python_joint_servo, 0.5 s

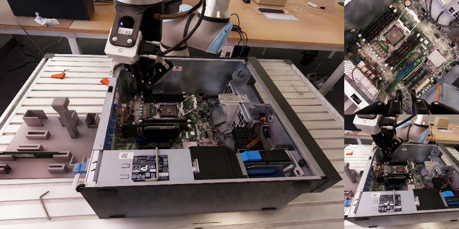R joints 58 -96 113 -107 -89 12, 439 -112 218, 0 0 -100, 69 72 1, 15. Camera 767 -94 484, -68 10 -73, 7 99 7
arm.servo_j([1.015, -1.668, 1.974, -1.873, -1.557, 0.211])
arm.gripper.move(0.015)

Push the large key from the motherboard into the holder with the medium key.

arm.servo_j([1.083, -1.662, 1.993, -1.902, -1.562, 0.151])
